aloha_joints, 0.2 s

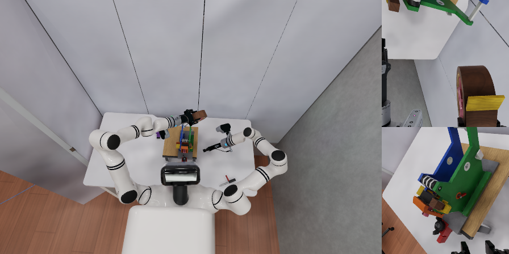R joints 56 50 29 81 -33 55 -27, 336 -125 249, 0 66 -75, 53 -64 -56, 28. L joints -132 -44 30 -106 82 14 156, 442 -46 472, 54 -68 -49, 84 45 31, 40. Camera -178 -48 1465, 48 2 -88, 6 -100 0
[-2.305, -0.765, 0.517, -1.848, 1.440, 0.236, 2.729, 0.73, 0.976, 0.879, 0.508, 1.409, -0.580, 0.966, -0.467, 0.52]

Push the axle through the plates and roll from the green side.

[-2.359, -0.840, 0.396, -1.709, 1.234, -0.143, 2.585, 0.00, 0.975, 0.879, 0.508, 1.409, -0.580, 0.966, -0.467, 0.53]
